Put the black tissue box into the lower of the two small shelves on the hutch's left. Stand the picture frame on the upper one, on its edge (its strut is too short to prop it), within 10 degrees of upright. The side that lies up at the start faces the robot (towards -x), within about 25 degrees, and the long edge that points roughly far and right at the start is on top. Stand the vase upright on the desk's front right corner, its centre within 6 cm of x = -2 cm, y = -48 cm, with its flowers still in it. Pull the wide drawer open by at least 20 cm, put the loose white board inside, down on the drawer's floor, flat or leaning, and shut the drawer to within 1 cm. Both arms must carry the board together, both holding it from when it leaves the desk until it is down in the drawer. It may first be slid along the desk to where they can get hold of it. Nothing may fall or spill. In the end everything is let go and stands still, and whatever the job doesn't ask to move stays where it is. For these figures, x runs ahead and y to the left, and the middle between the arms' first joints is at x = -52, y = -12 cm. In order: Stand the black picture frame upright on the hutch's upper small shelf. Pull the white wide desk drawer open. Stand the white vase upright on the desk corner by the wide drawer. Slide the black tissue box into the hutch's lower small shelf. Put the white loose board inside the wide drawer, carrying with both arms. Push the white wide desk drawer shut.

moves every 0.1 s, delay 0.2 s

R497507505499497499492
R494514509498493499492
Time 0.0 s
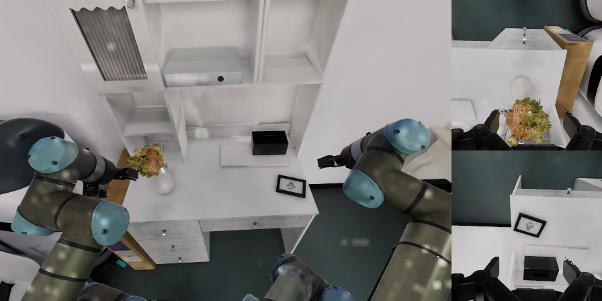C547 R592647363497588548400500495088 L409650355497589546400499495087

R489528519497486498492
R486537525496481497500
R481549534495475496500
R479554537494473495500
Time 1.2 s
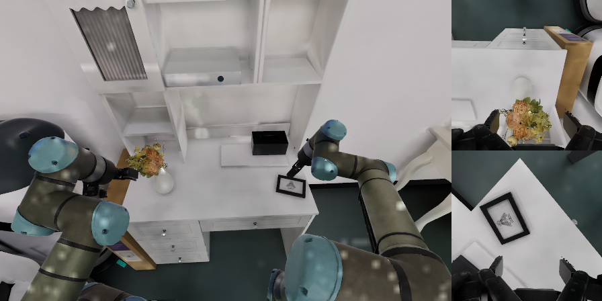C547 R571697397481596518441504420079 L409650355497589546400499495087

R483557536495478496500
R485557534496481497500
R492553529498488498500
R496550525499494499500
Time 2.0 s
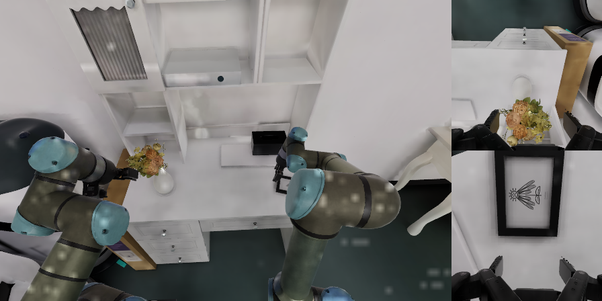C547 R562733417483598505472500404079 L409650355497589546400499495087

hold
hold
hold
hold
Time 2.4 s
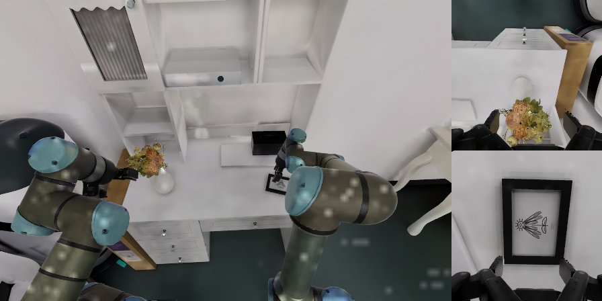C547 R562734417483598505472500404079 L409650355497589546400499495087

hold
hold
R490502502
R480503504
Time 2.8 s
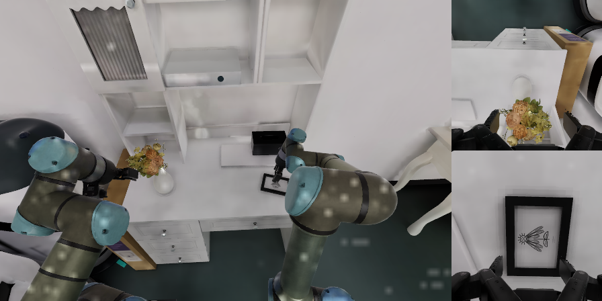C547 R562734417483598505472500404079 L409650355497589546400499495087

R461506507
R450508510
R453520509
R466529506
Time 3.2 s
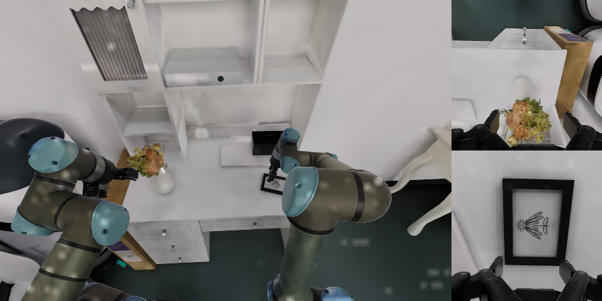C547 R550736419483598505472500404079 L409650355497589546400499495087

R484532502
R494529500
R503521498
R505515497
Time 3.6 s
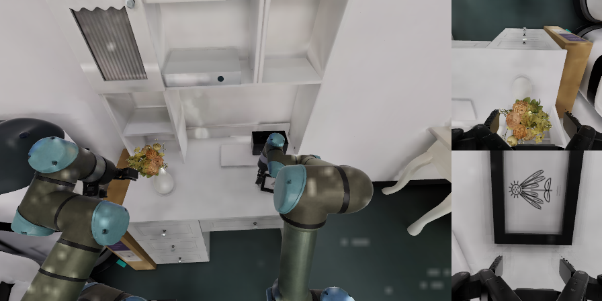C547 R541747421483598505472500404079 L409650355497589546400499495087

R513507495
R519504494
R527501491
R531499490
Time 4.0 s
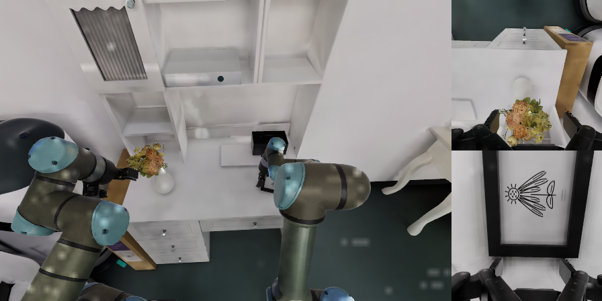C547 R545750419483599505472500404079 L409650355497589546400499495087

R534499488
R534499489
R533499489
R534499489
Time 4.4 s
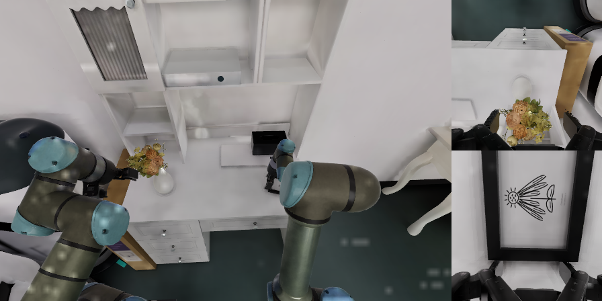C547 R557750416483599505472500404079 L409650355497589546400499495087

R534499488
R534499488
R533499489
R534499489
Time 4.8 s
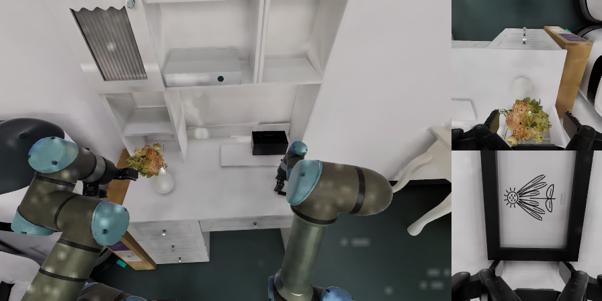C547 R569750412483598505472500404079 L409650355497589546400499495087

R529499490
R526499490
R513491495
R505482498
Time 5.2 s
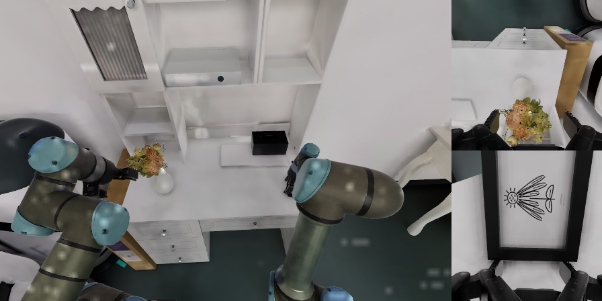C547 R581750409483598505472500404079 L409650355497589546400499495087

R503472500498502503500
R508467500496503505500
R523473499490508511500
R532482499487510515500
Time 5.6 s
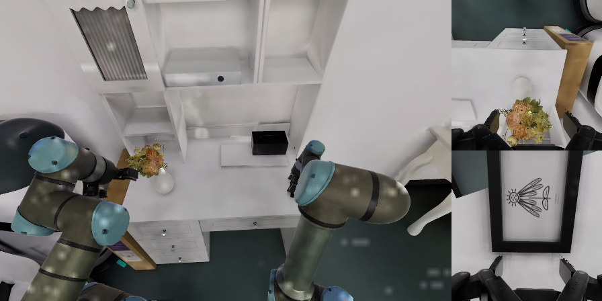C547 R583742409481598503470497405079 L409650355497589546400499495087

R544490498483514520500
R547492497481514521500
R552492497479515523500
R552492497479515523500
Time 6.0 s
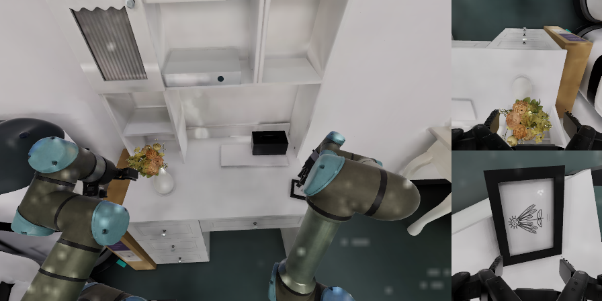C547 R597736409459590488460470414079 L409650355497589546400499495087

R550494497480516524500
R548497497479516524500
R543503498479517524500
R539507499478517524500
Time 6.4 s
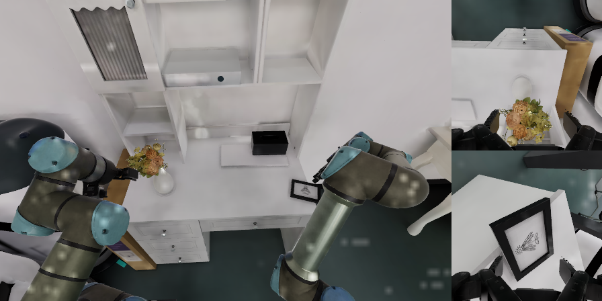C547 R618734408428565475459432439079 L409650355497589546400499495087

R531514500478517525500
R528518500478516525500
R522522500478516525500
R519523500479516524500
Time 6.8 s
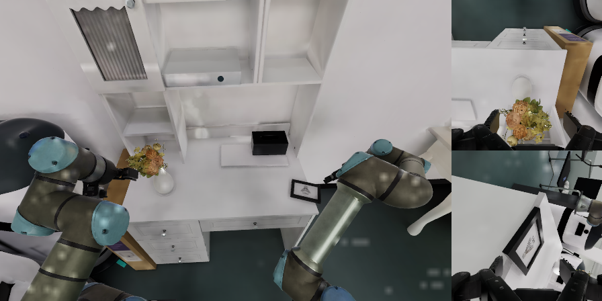C547 R628738409410537477472410466079 L409650355497589546400499495087

R509521501482514520500
R501518501485512517500
R495513500489508512500
R494510500492506509500
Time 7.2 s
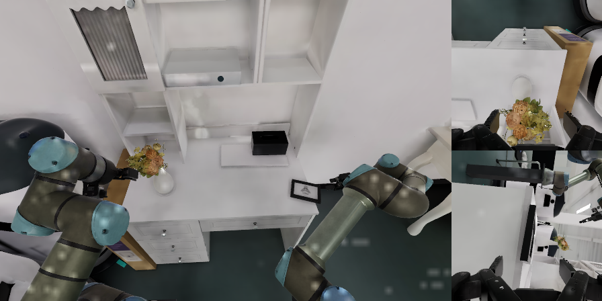C547 R632746409401506490495400495079 L409650355497589546400499495087

R495504500496503504500
R498502500
hold
hold
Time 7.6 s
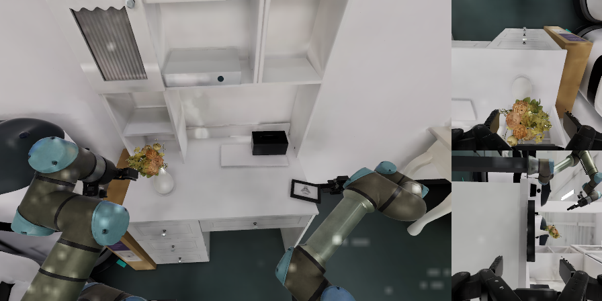C547 R631748409400500494500400500079 L409650355497589546400499495087

hold
hold
R493500498500501500460
R485500497500502500460
R478499497501502500460
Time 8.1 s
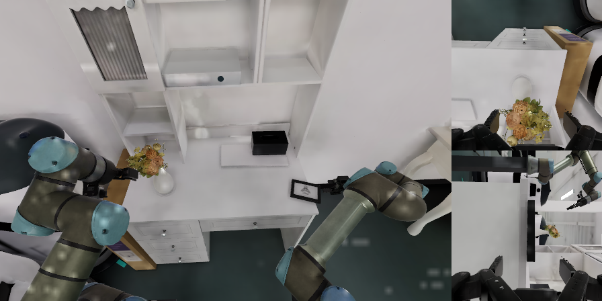C547 R630748409400500494500400501079 L409650355497589546400499495087

R475498498501501499475
R477498499501500499490
R481498500
R490499501
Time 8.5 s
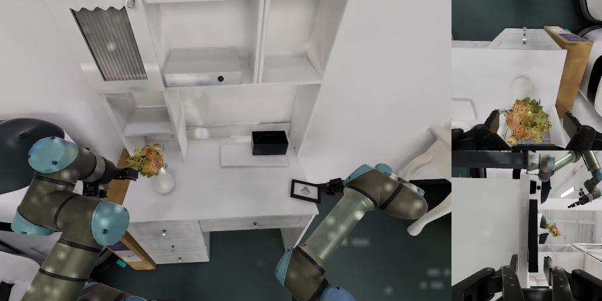C547 R622748407400500496500400500039 L409650355497589546400499495087

R496499501
hold
hold
hold
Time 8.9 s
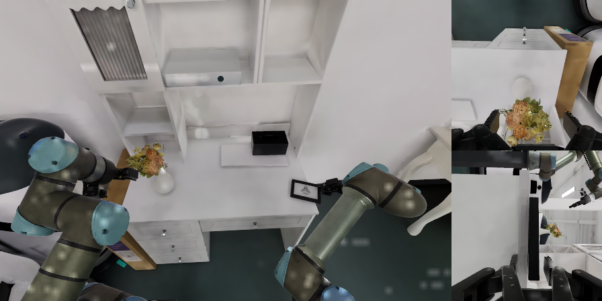C547 R620748407400500496500400500039 L409650355497589546400499495087

hold
R499499500500500500461 L508500502500504500460
R500499500500500500461 L517500504501508500460
R500499500500500500461 L535500509502517501460
R500500500500500500476 L546501512502522501472
R500491500500500500485 L559501515502528502488
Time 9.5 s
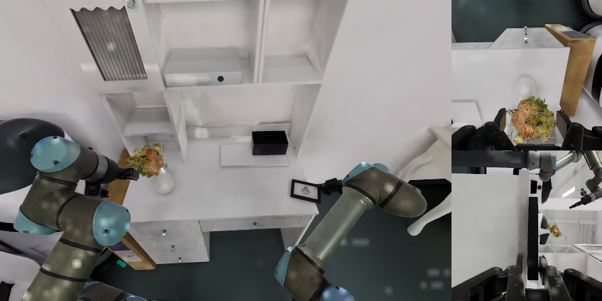C547 R620748407400500496500400500015 L414649356501588547400499505055

R500482500500500500486 L563501516502530501500
R496470498503500499485 L566501517503532502500
R493465497505499497490 L565500517503531501500
R485460494513497493490 L566500516503531502500
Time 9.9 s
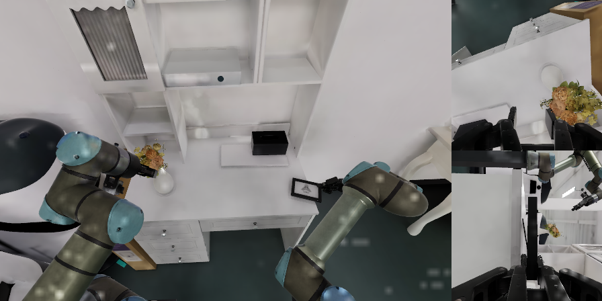C547 R619742407400500496500400499015 L437650363517587546409496541043

R479460492519496490490 L566500516503531501500
R472457488527495487490 L565501516503531501500
R469455487529494486490 L565501516503531501500
R467453486531494485490 L565503516503530502500
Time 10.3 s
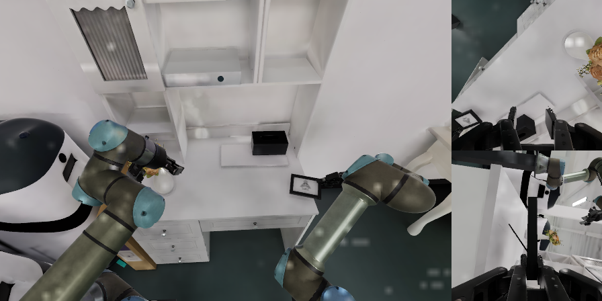C547 R611725404401515493488405471015 L464650370535586538436492576043

R466454487530494484490 L566504515503529502500
R465454487530494484490 L566507515502527501500
R463455488530494484490 L566508515502526501500
R461456487531494485490 L566512515502524501500
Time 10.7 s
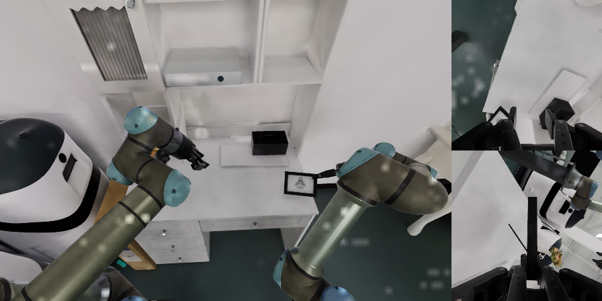C547 R600710399406534495476424440015 L485651376544585528464488593043

R460457488531494485490 L566513515502523501500
R458458488530494485490 L567517514502521501500
R457459488530494485490 L567520514502519501500
R456460488530494485490 L567524513502516501500
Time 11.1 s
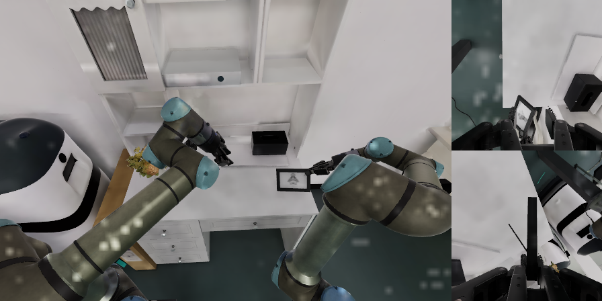C547 R585694394414551505471459414015 L509656382549585516493485599043

R456460488530494485490 L567526513501515501500
R460465490526495486490 L563525512501513501500
R466470491523496488490 L558524511501513500500
R477479494516497492490 L542517508501509500500
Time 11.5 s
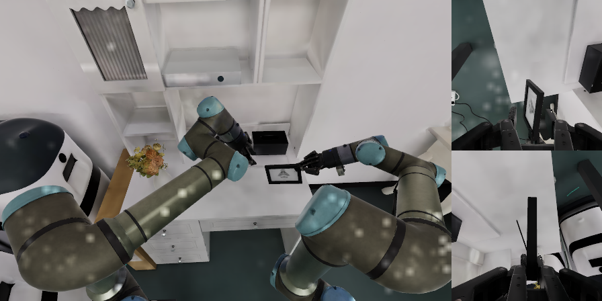C547 R569679389423561520474500403015 L533665388550586508513484598043

R483485496511498495490 L530512506500507500500
R492494499505499498490 L514505503
R497498499 L506503501
hold
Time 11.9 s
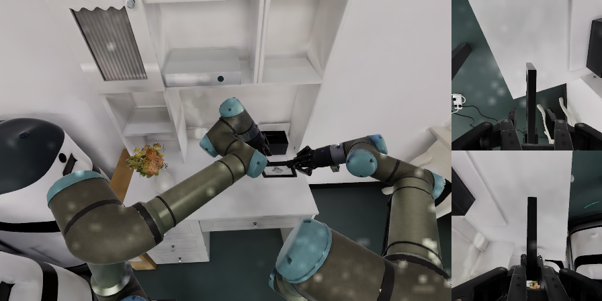C547 R562673387427562528478518404015 L545670391551586503522483596043

hold
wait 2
L505508499500499500500
L509516499
L513523499
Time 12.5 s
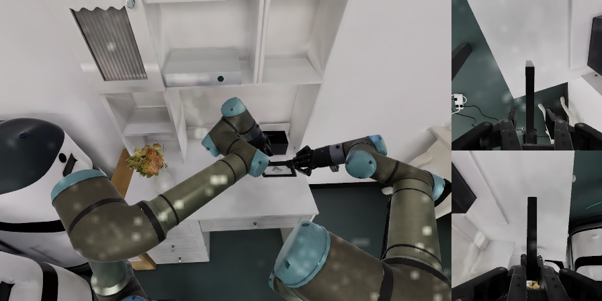C547 R563673387427562528478518404015 L546670390551586503522483596043

L514525500
L513523501
L511520501
L506511501
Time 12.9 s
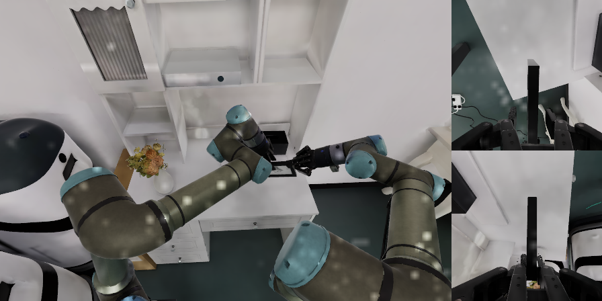C547 R563673387427562528478518404015 L551679390551586504522483596043

L503505500
hold
hold
L500500501500499500460
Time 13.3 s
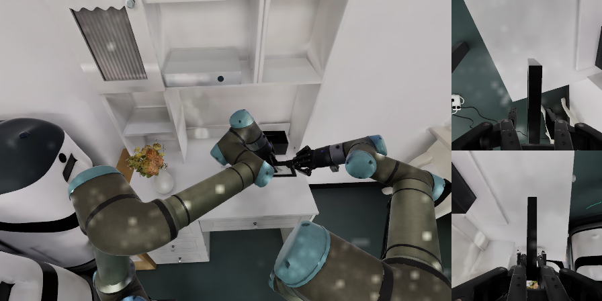C547 R563673387427562528478518404015 L552682390551586504522483596043

L500500501500499500460
L500500500500499500460
L500500500500500500473
L500500500500500500486
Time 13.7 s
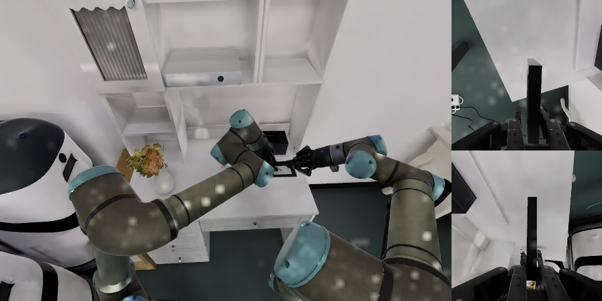C547 R563673387427562528478518404015 L552682391551586504521483596014

L500500500500500500486
L500500500500500500486
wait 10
R500500500500500500540
R500500500500500500540
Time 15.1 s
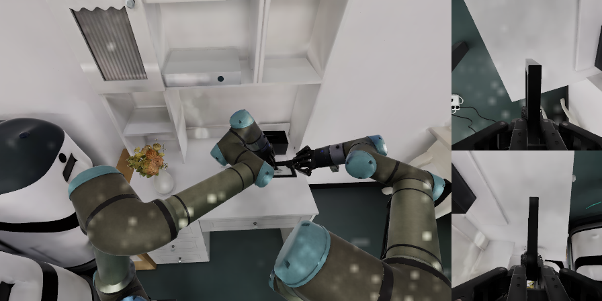C547 R563673387427562528478518404015 L552682391551586504521483596013

R500500500500500500540
R499500500500500500533
R499500500500500500521
R499500500500500500508
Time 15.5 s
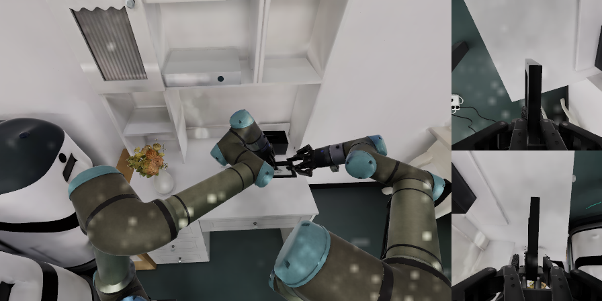C547 R563673387427562528478518404049 L552682390551586504521483596013

hold
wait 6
R507494497
R514488494
R524482489500501499500 L494492499
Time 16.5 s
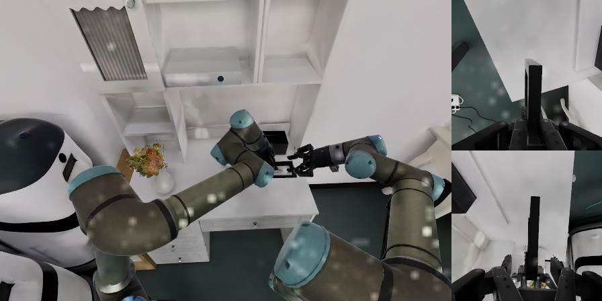C547 R563672386427562528478518404057 L552682390551586504521483596013

R527481486500502499500 L488485497
R518497481500508496500 L473470495
R506514478500514494500 L464461495501499500490
R491536474500520490500 L447458500502497502490
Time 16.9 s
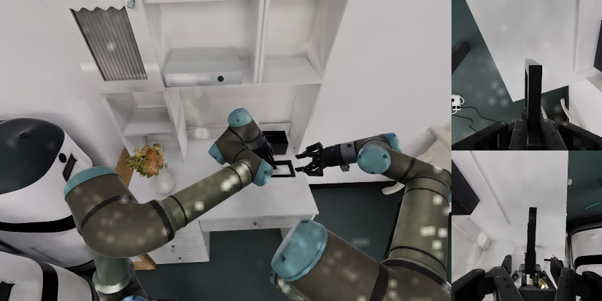C547 R571667382429563531475518405057 L549677389551586504521483596013

R486544472500523489500 L437461505503496503490
R482550471500525489500 L425464511504495504490
R482550472500525489500 L422464512505495505490
R482547478500522490500 L420465513505494505490
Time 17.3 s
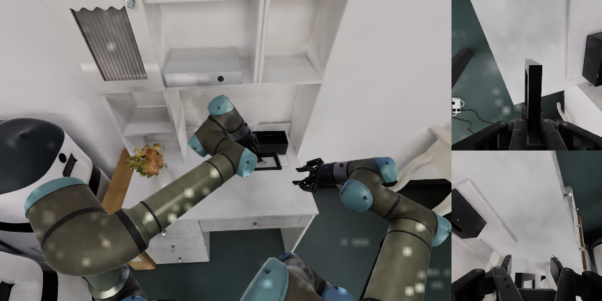C547 R567682372449571549452523416057 L527663390548587509518481597013

R482544482500520491500 L421465514505494505490
R483540486500517493500 L420465514506494505490
R484537488500516493500 L421464514506494505490
R485535491500514493500 L420465514505494505490
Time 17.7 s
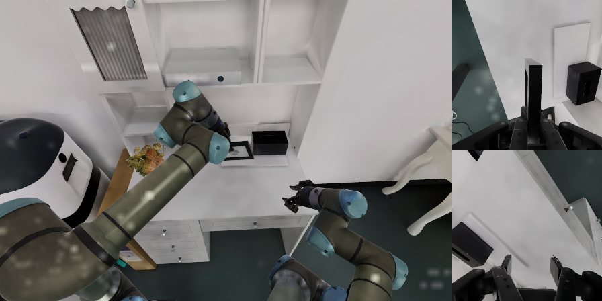C547 R560699364472575560434530431057 L497650394540590517512476596013

R485534493500514494500 L421467515505494504490
R485533494500513495500 L422472517505494505490
R484533495499513495500 L423475518505495504490
R483534496499513494500 L423480521504495504490
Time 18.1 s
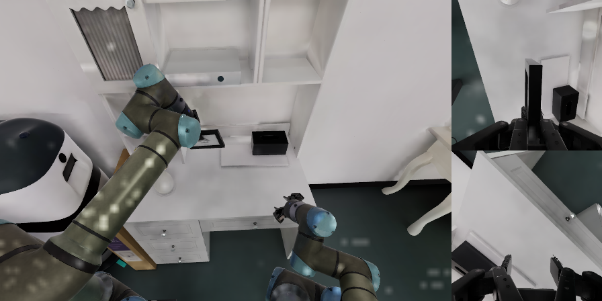C547 R555712361490577564426537444057 L468639399533591526506470595013

R482536496499513494500 L423484522504495504490
R480540497500514494500 L425490524504495504490
R479543498500515493500 L426493526503496504490
R475548499500517492500 L426498529503496503490
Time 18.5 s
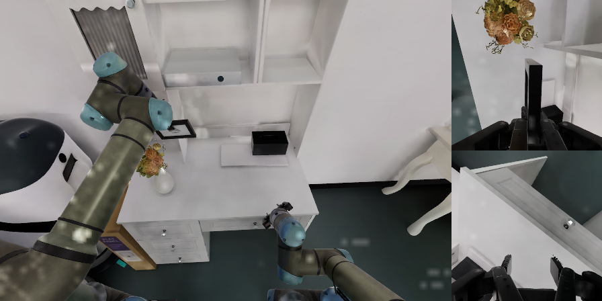C547 R548724360506577563420542457057 L439632406526591533502466594013

R473552499500518491500 L426500530503497503490
R471555499500519491500 L427503530503497503490
R471556499500520491500 L428503531503497503490
R475552499500518492500 L439509530502497502490
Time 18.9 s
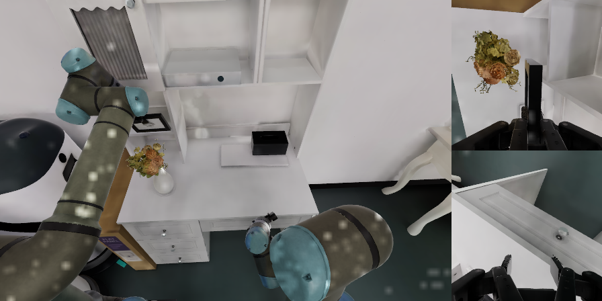C547 R539743359529575560417551476057 L412632416521591537500462593013

R478550500501517492500 L448514530502497502490
R489541504500512494500 L465523529
R495535507500508496500 L474529529502499501490
R506526510500504498500 L487537529
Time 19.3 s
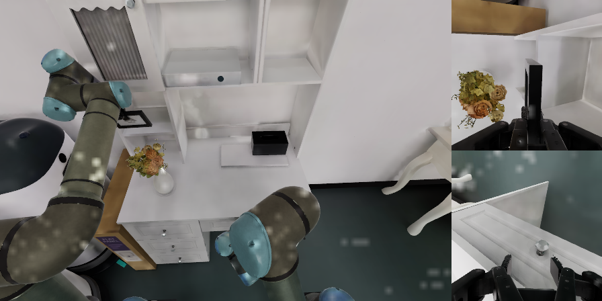C547 R530762359548571552420559494057 L391637426517590540497460592013

R509524511 L493542528
R513520513 L499542528
R513519513 L500541528
R513517512 L501532529
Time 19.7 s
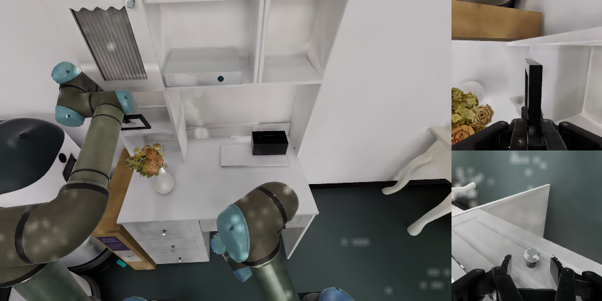C547 R533771362551570550420560497057 L387651437516590541497459591013

R512516510 L500525530
R507510506 L500515527
R503504503 L500511523
L501507517
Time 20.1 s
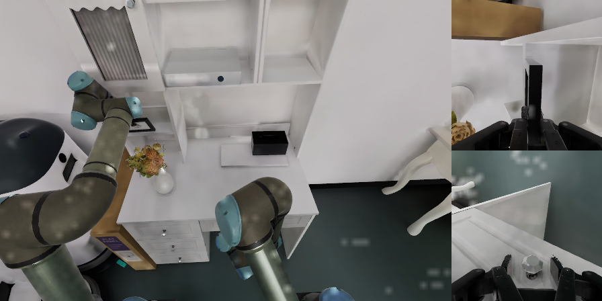C547 R537776366551570550420560497057 L387662448516590541497459591013

L501506514
L500504508
L500501503
hold
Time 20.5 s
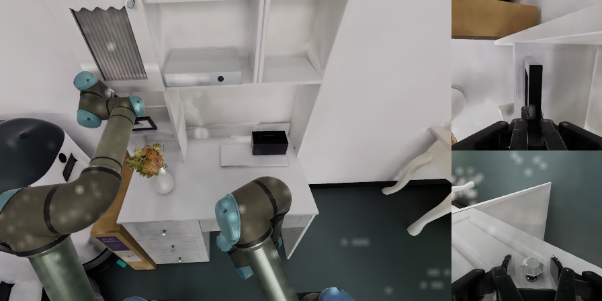C547 R537776366551570550420560497057 L387664453516590541497459591013

hold
R500500500500500500460 L500500500500499500520
R500500500500500500460 L500500500500499500520
R500500500500500500460 L500500500500500500520
